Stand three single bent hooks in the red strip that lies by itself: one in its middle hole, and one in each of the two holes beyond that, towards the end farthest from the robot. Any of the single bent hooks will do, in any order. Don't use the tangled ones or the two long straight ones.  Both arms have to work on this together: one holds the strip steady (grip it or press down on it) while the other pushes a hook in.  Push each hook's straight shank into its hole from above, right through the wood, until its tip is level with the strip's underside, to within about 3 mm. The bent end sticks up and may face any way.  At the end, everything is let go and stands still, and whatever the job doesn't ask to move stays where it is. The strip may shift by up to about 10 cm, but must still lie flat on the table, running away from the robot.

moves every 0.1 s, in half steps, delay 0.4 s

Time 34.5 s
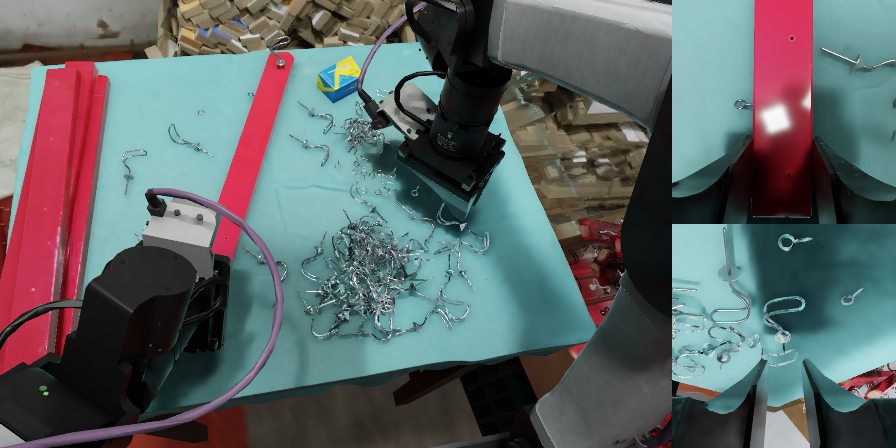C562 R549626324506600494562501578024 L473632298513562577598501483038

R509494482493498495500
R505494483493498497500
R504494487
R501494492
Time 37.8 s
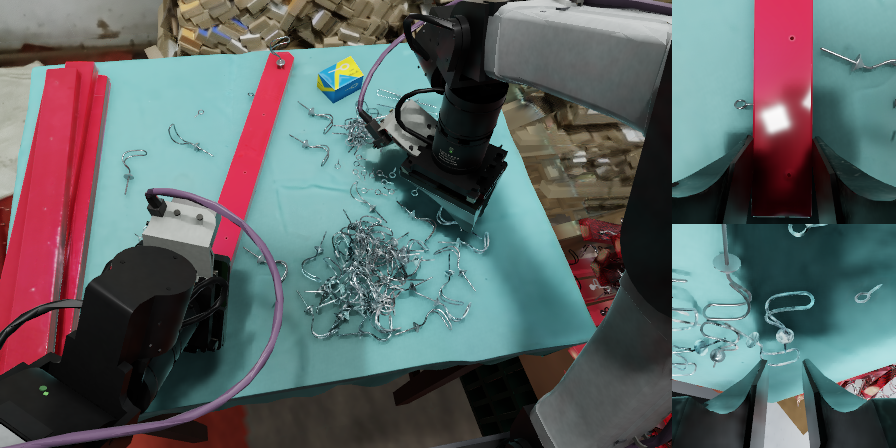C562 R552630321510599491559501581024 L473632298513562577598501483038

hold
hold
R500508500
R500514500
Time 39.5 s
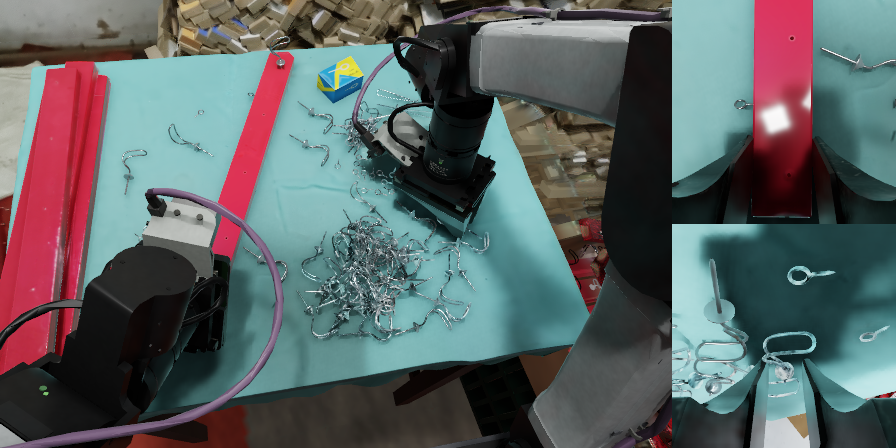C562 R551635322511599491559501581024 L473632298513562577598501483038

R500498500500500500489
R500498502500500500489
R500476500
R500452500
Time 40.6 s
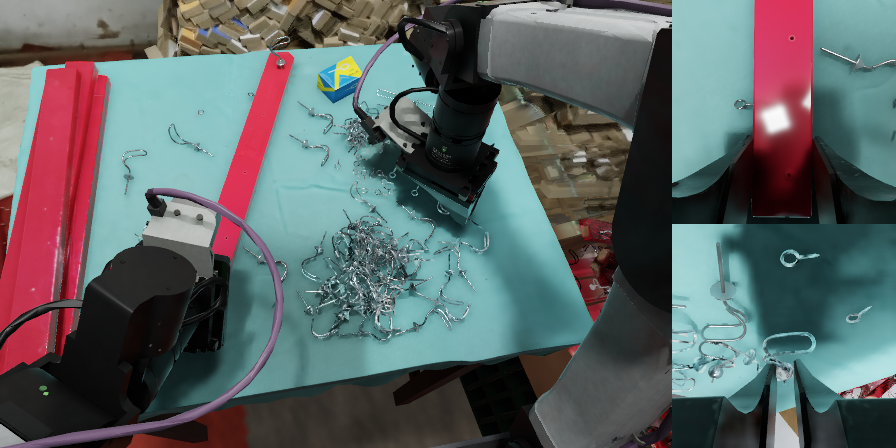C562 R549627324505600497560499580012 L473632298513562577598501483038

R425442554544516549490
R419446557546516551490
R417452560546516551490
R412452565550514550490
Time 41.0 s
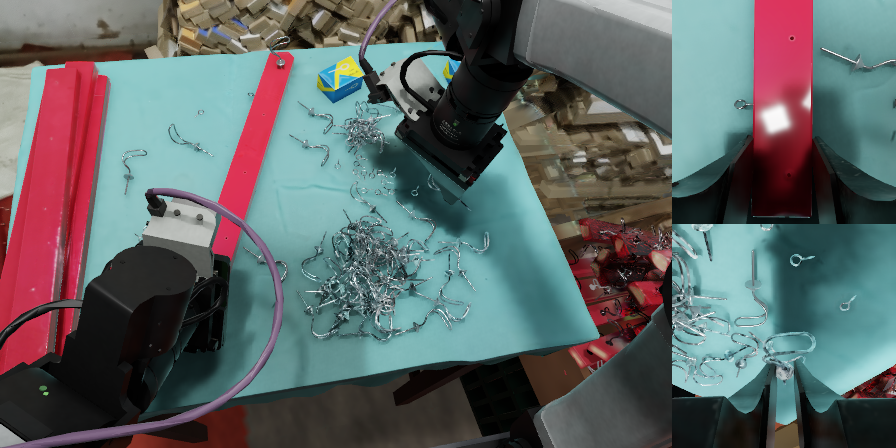C562 R542619327488599509566501575012 L473632298513562577598501483038

R407448568552514550490
R406442574556512551490
R405438578558512550490
R407434580562512550490
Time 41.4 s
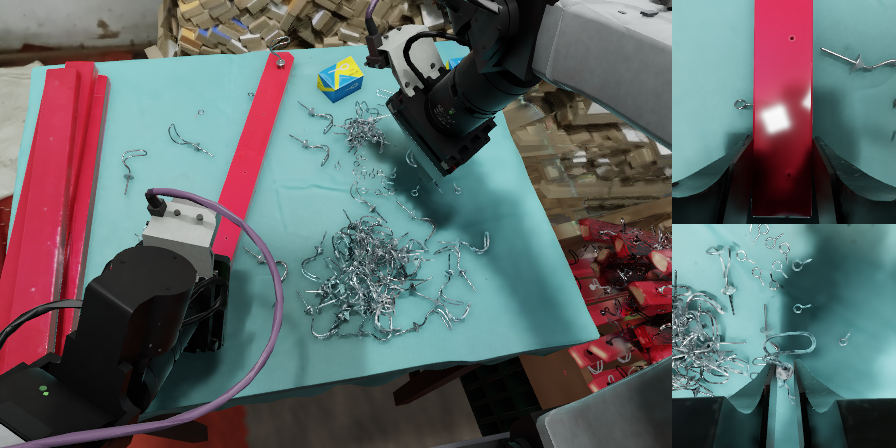C562 R533617332473593526572501569012 L473632298513562577598501483038

R405428582564512549490
R406420584566514551490
R409412590568514551490
R413406591572516548490
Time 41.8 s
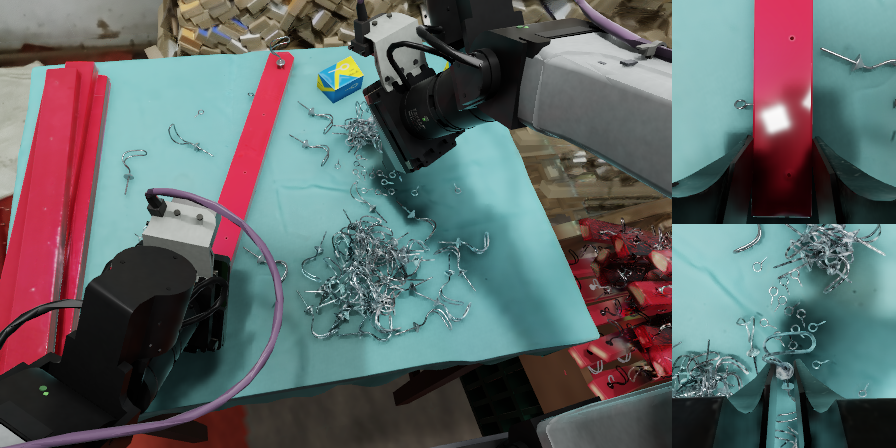C562 R524618336463583542577502564012 L473632298513562577598501483038

R417406592571518546490
R418414588571518544490
R422422585569518544490
R425422581569518544490
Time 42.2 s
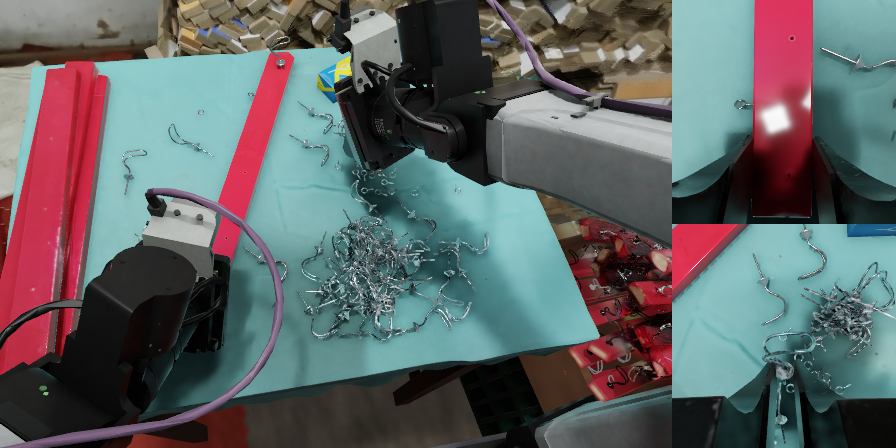C562 R510617343452563561580503560012 L473632298513562577598501483038

R427412578571518544490
R423406577571518544490
R422404573571518544490
R425404569560514538490
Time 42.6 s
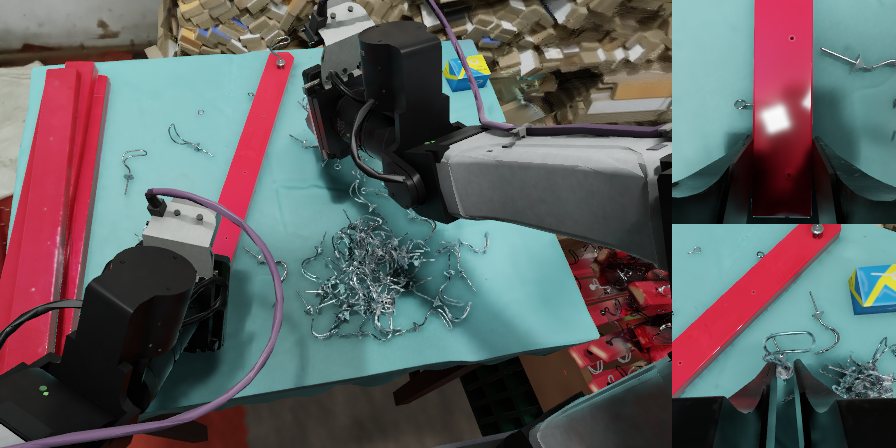C562 R499618352450541576584501555012 L473632298513562577598501483038

R431396566551512533490
R460406546537508526490
R485430527524506518490
R500460510514504510490
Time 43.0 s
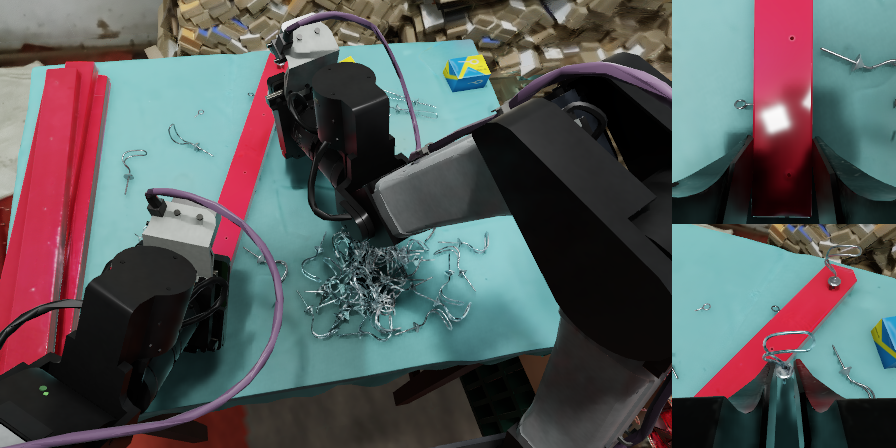C562 R487622359451522585586498550012 L473632298513562577598501483038

R499466508512504510490
R501474506510502508490
R502480502507502507490
R502486500507500505490
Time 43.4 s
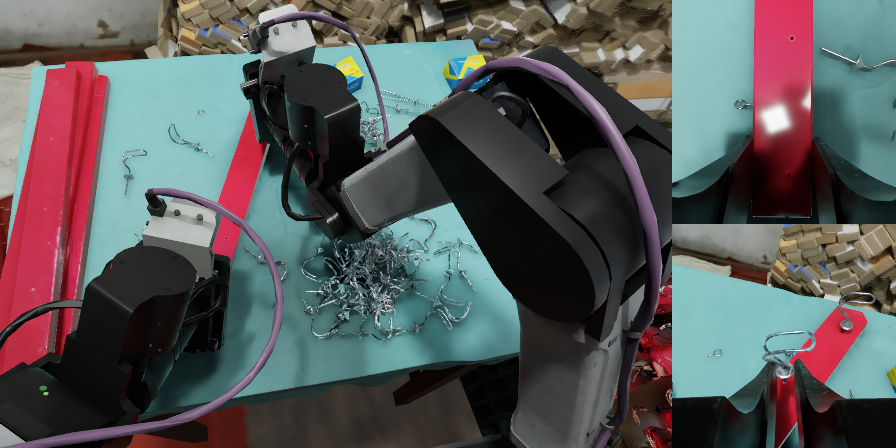C562 R483617363453513587588498548012 L473632298513562577598501483038

R502488500505500503490
R502490500505500503490
R502492500
R504496497502500502490
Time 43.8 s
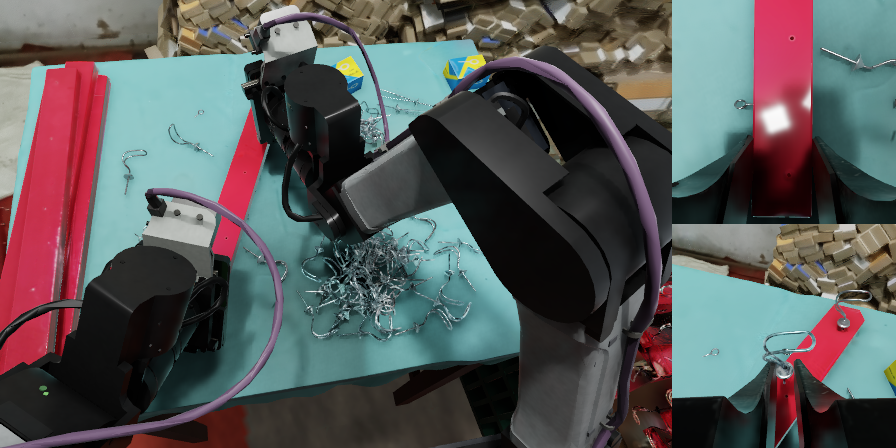C562 R484618362454514588588498547012 L473632298513562577598501483038

R502492500
R500486502505500503490
R499484504507500505490
R499484504507500505490
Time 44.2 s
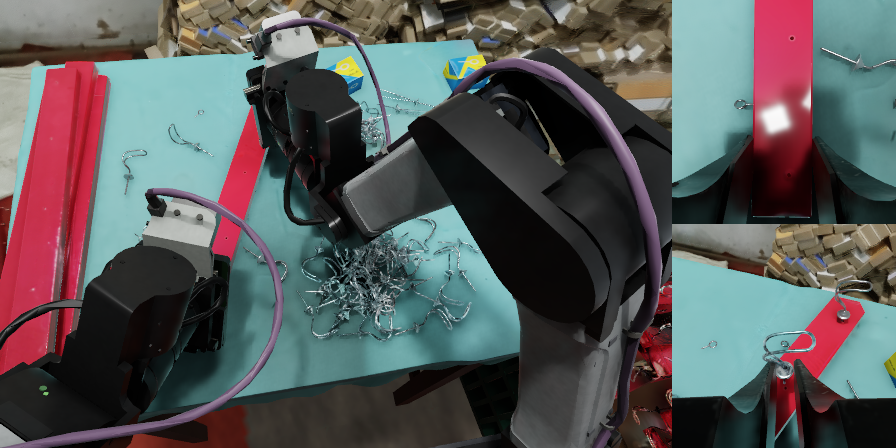C562 R484620361454515587588498547012 L473632298513562577598501483038

R499482504507500505490
R499482504507500505490
R499482504507500505490
R499482504507500505490
R499482504507500505490
R499484504505500503490
R498490502
R500494502
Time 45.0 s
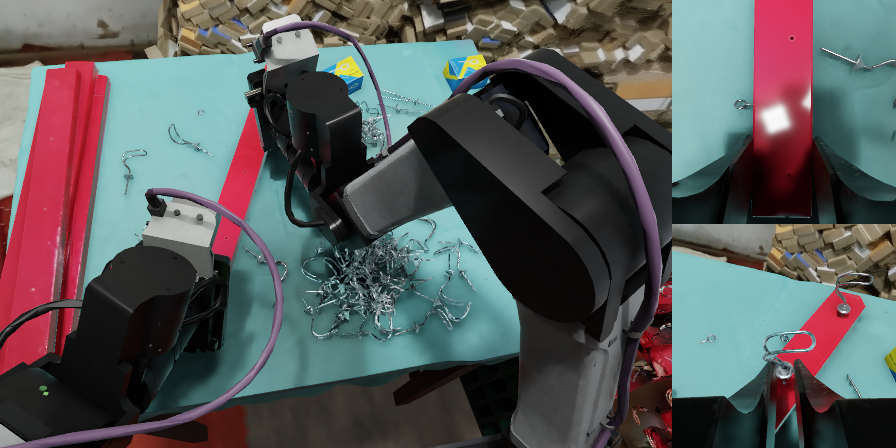C562 R484620361454516587588498547012 L473632298513562577598501483038

R500494502
R500496502
hold
hold
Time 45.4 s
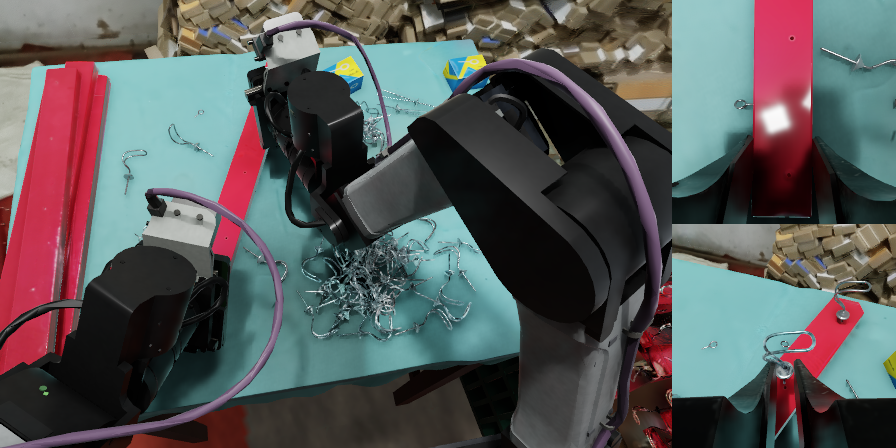C562 R484619361454514588588498547012 L473632298513562577598501483038

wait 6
R500500502502500498490
R502504502501500496490
R502508502
R504512499499500494490
R504516497499500494490
R502522498499500492490
R502526500497500492490
R504530499497500492490
R504532501497500492490
R502530500497500492490
R500528500497500494490
R500526502497500494490
R501524504497500494490
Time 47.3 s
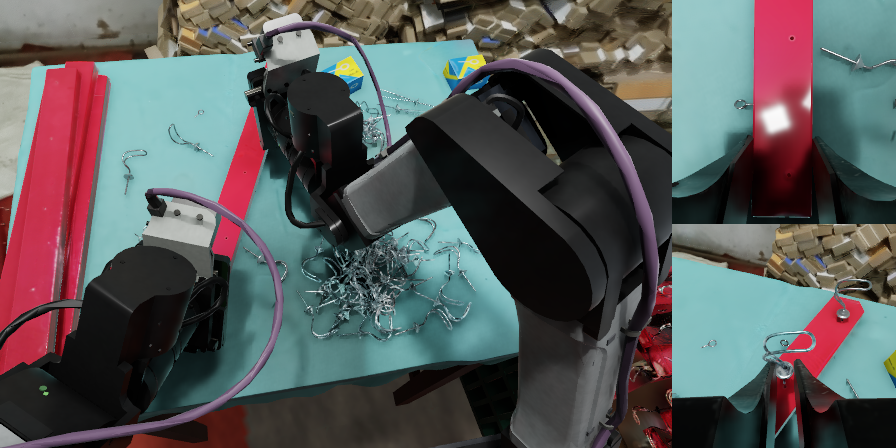C562 R484620361454514588588498547012 L473632298513562577598501483038

R499522506
R495522507
R495524507
R495528507497500494490
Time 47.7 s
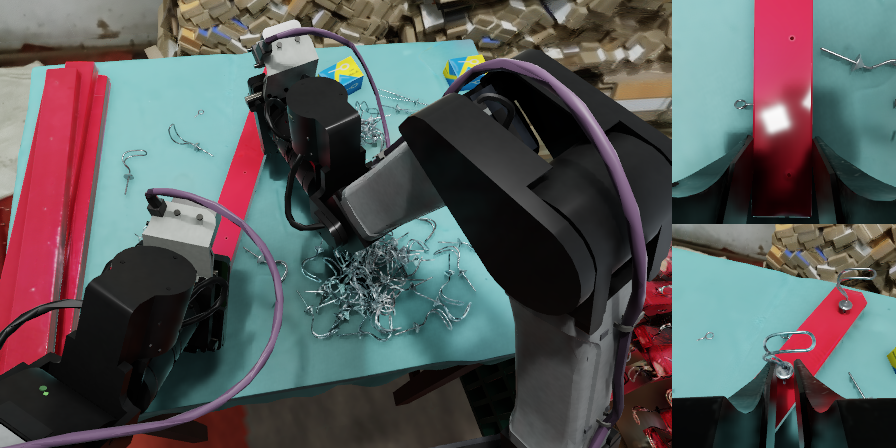C562 R484622361454516587588498547012 L473632298513562577598501483038

R497532505497500492490
R499530504495500493490
R500528502495500493490
R500524502497498492490
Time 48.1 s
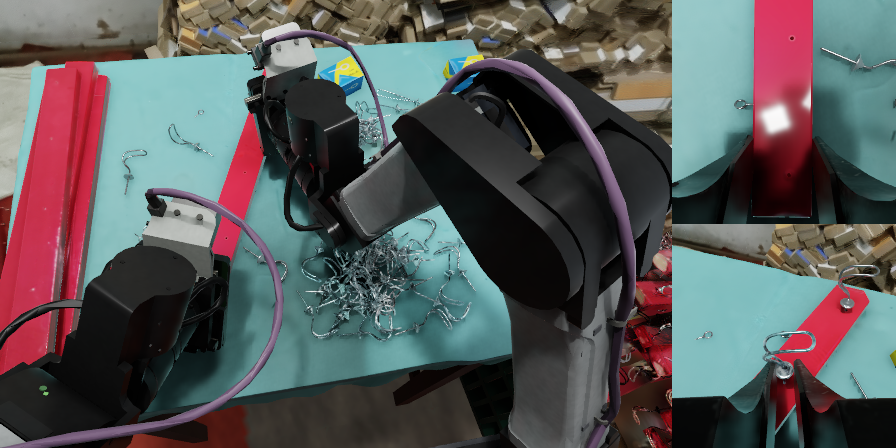C562 R484623362454516587588498547012 L473632298513562577598501483038

R498522502497498494490
R498522502497498492490
R498520500497498494490
R498516500497498494490
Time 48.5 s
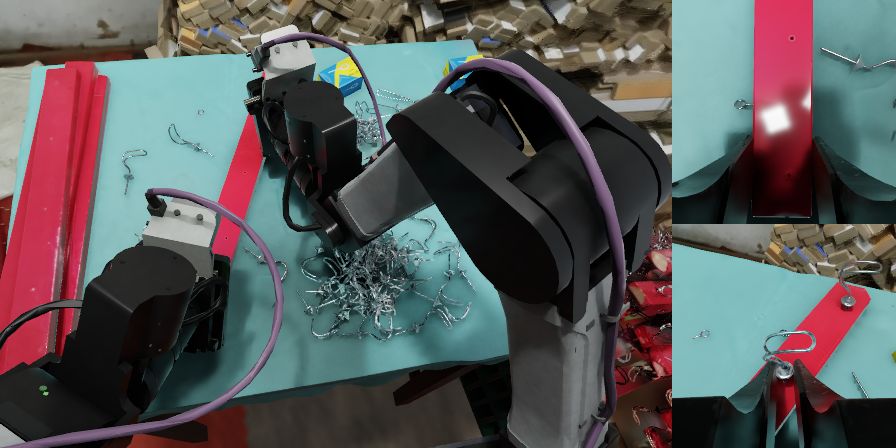C562 R484624362454516587588497547012 L473632298513562577598501483038

R500510500
R500508500
R500506500
R498506498
R498504498
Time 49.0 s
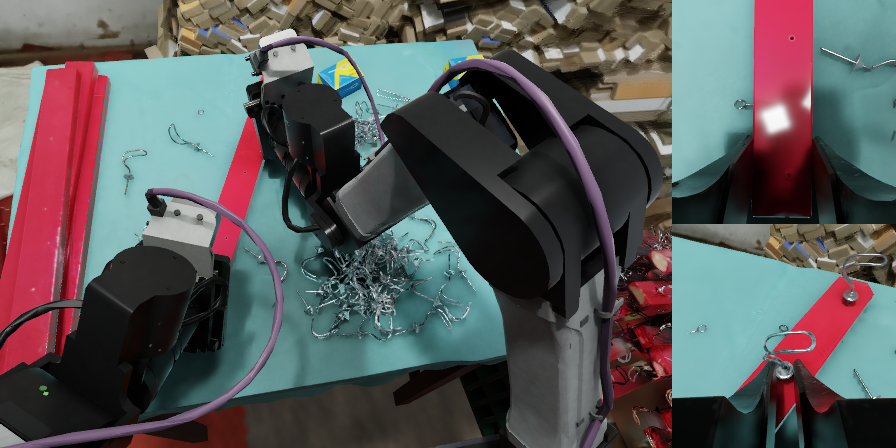C562 R484626362454518587588496547012 L473632298513562577598501482038

hold
hold
hold
hold
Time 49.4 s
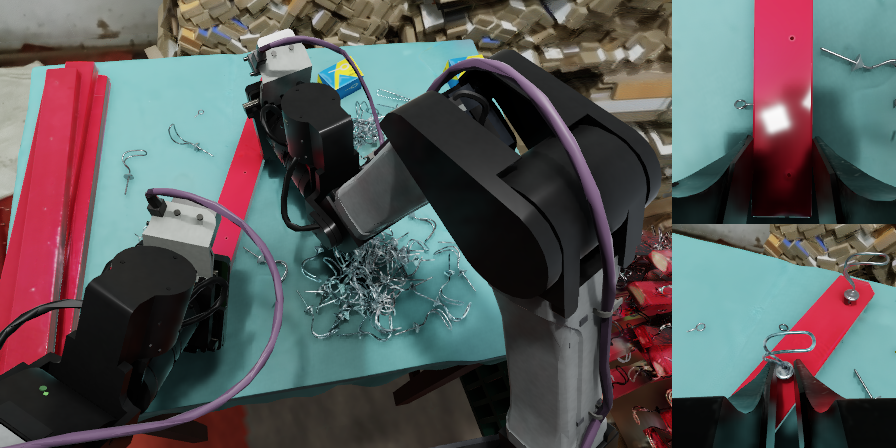C562 R484627362454519587588495547012 L473632298513562577598501482038

hold
R500504498
R502510498498500498490
R502510498
R502508498
R502504498498502500514
R502500500500502500513
R502500502500502500511
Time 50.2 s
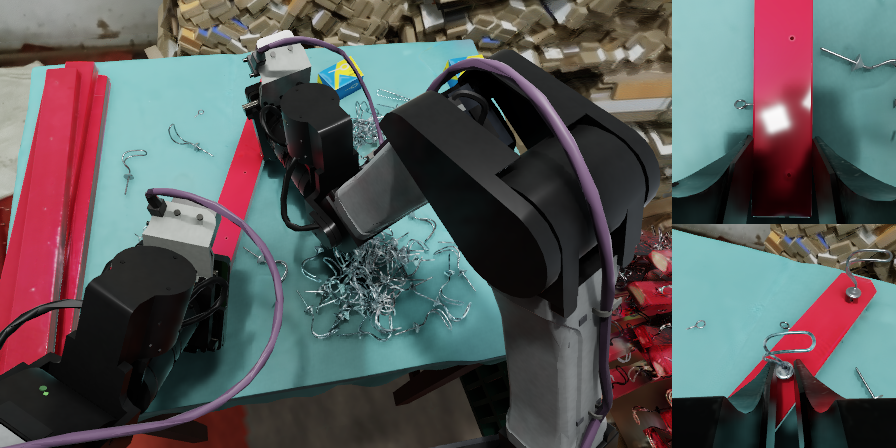C562 R484627362454519587588495547012 L473632298513562577598501482038

hold
R512492486
R519486470
R535476449491500498500
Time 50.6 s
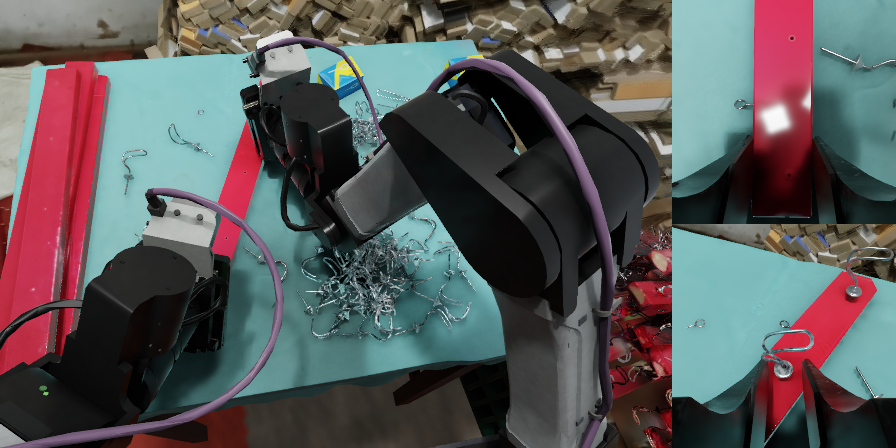C562 R484628362454520587588495547024 L473632298513562577598501482038

R549466432482498493500
R549458436471494487500
R543454447465492484500
R542462454458490479500
R549478456451490474500
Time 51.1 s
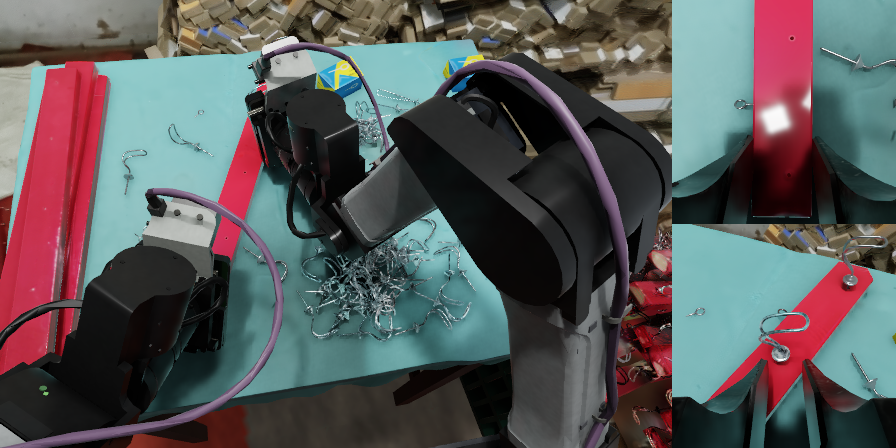C562 R488627357455524586588495548024 L473632298513562577598501482038

R551484456450488472500
R554488450450488471500
R558492441450486469500
R558492439450486469500
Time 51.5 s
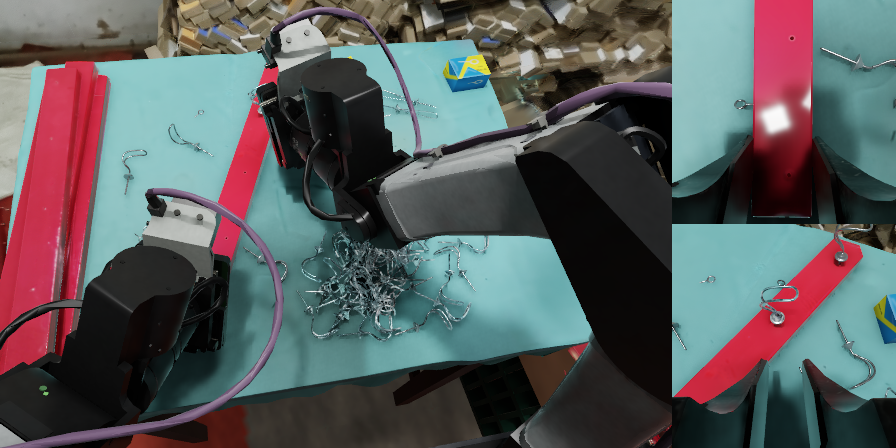C562 R492620351454542578585496553024 L473632298513562577598501482038

R561492436451486468500
R563490436451486468500
R563492434453486466500
R565496433453488466500
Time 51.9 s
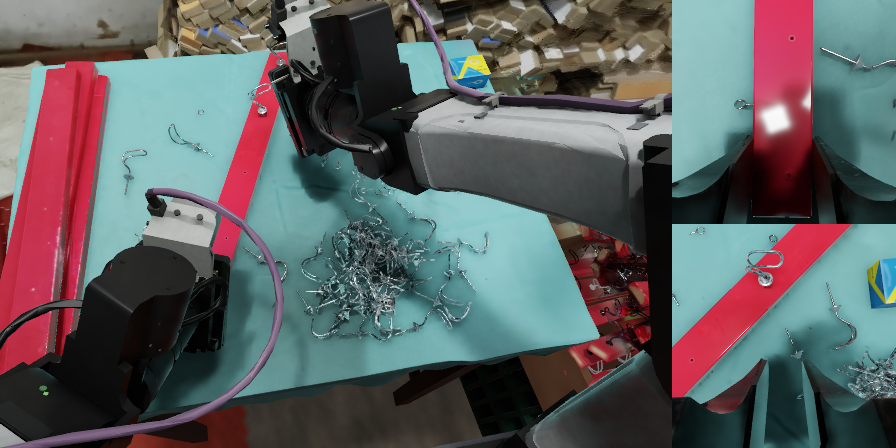C562 R499618347457565563581497558024 L473632298513562577598501482038

R567510431451488464500
R570524428446488461500
R572530428446488459500
R572526428448488459500
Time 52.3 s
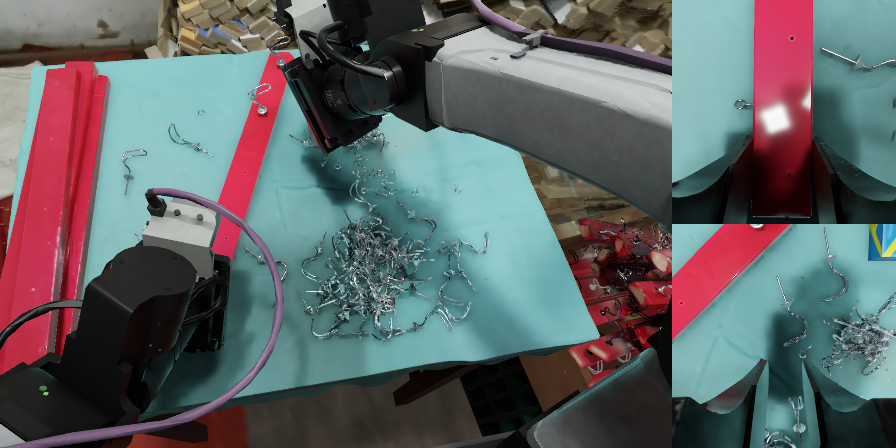C562 R505614342464581547578497563024 L473632298513562577598501482038

R569526431452488460500
R566526437456490461500
R561524444463492464500
R553522454472496471500
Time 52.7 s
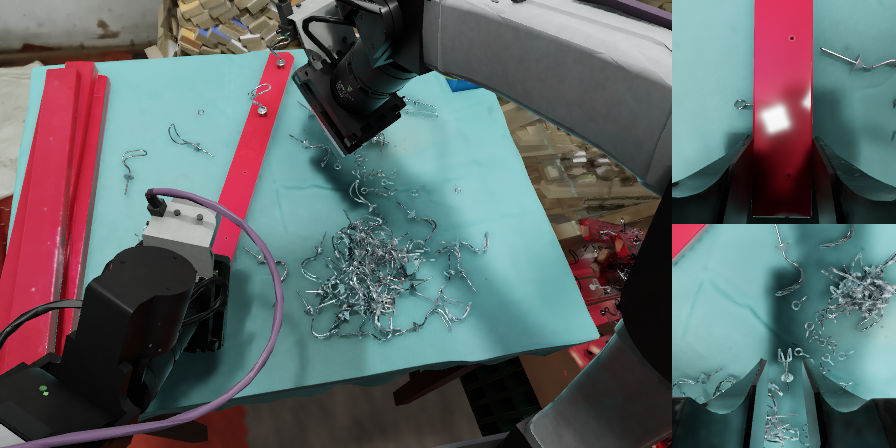C562 R512617337476593527573499568024 L473632298513562577598501482038

R544518463480498479500
R536516473487500484500
R533516478489500486500
R530522476489500486500
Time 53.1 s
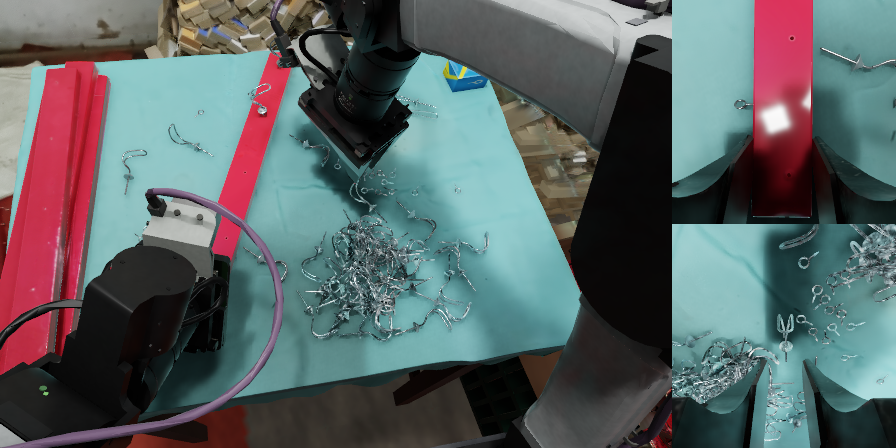C562 R517621331487599510570501572024 L473632298513562577598501482038

R530526476488500488500
R530526476488502488500
R528522477490502488500
R528516477490502490500
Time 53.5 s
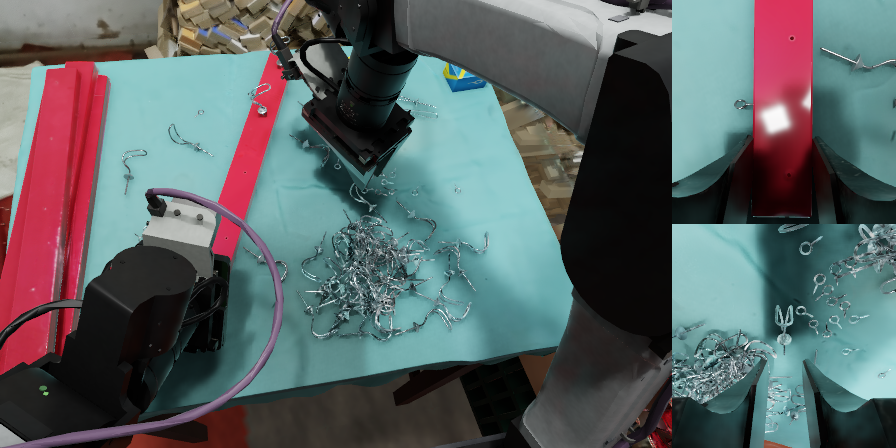C562 R518622331490599508569501572024 L473632298513562577598501482038

R526514477492502489500
R526512477492502489500
R527512479492502489500
R521508484495502493500
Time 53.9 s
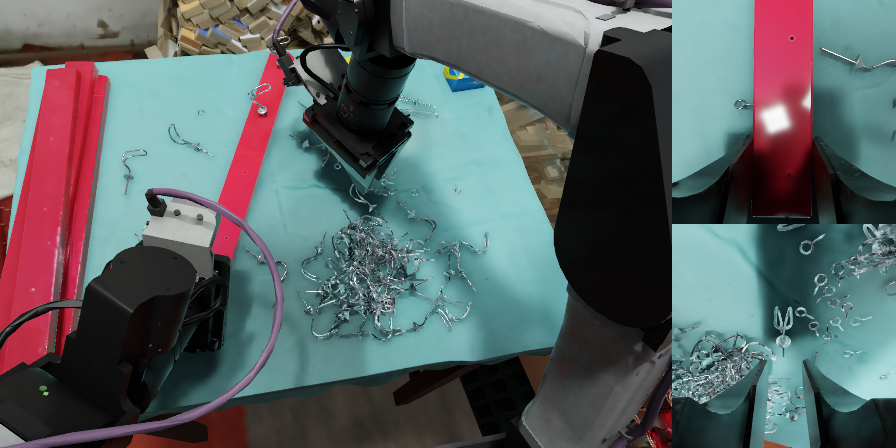C562 R519624331491599507569501572024 L473632298513562577598501482038

R516504487495502495500
R510500488
R505496493
R503496493
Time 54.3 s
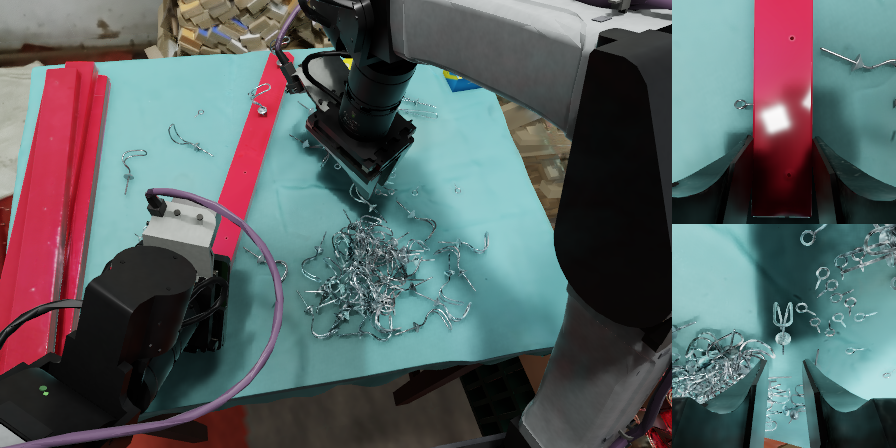C562 R521625329493600505569501572024 L473632298513562577598501482038

R501496496
R500496498
hold
hold
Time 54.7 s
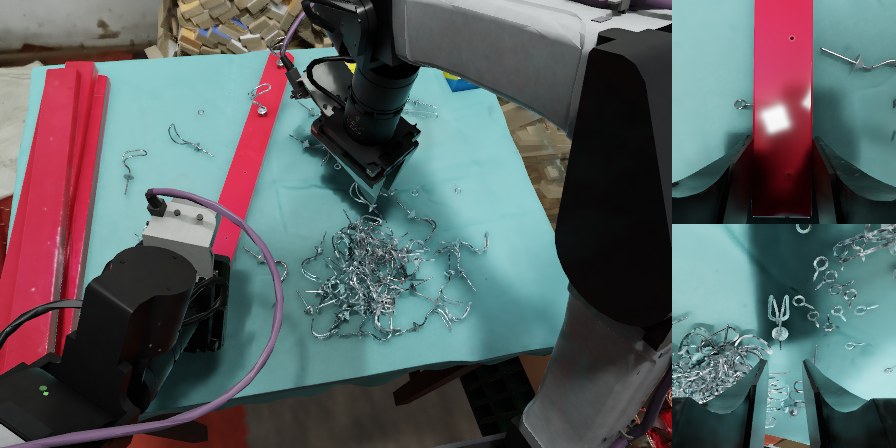C562 R522626328495600504570501572024 L473632298513562577598501482038

R498498502
R498498502
R498498502
R498498502
